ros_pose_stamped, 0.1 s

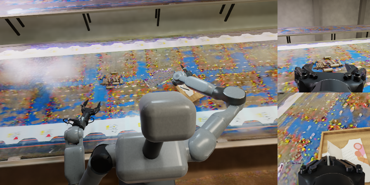R 638 -398 92, 51 -45 -74, -83 -50 -27, 9. L 417 344 214, 94 -23 -25, -24 -97 0, 89. Camera -156 43 1164, 54 -2 -84, -7 -100 -2
right_pose: {position: {x: 0.6375, y: -0.3983, z: 0.0916}, orientation: {x: 0.787, y: -0.498, z: 0.359, w: 0.058}}
right_gripper: {position: 0.0086}
left_pose: {position: {x: 0.4168, y: 0.3437, z: 0.2142}, orientation: {x: 0.784, y: -0.099, z: 0.608, w: 0.073}}
left_gripper: {position: 0.0894}

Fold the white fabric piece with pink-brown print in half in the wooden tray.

right_pose: {position: {x: 0.6429, y: -0.3956, z: 0.0782}, orientation: {x: 0.788, y: -0.497, z: 0.358, w: 0.059}}
right_gripper: {position: 0.0000}
